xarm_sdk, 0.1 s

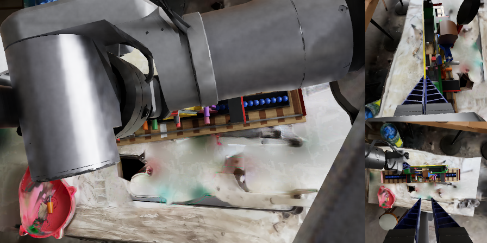R 308 -61 355, 34 5 -94, 12 -99 -1, 28. L 442 67 117, 8 -57 -82, -99 -13 -1, 4. Camera 142 -205 855, 26 17 -95, 3 -99 -17
right.set_servo_cartesian([307.9, -60.7, 354.6, -179.3, -20.2, 6.6])
right.set_gripper_position(230)
left.set_servo_cartesian([442.4, 67.3, 117.3, -179.6, -34.8, -82.6])
left.set_gripper_position(35)

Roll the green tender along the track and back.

right.set_servo_cartesian([308.0, -60.4, 355.4, -179.3, -20.4, 6.7])
right.set_gripper_position(233)
left.set_servo_cartesian([442.5, 47.3, 117.3, -179.6, -34.9, -83.1])
left.set_gripper_position(0)
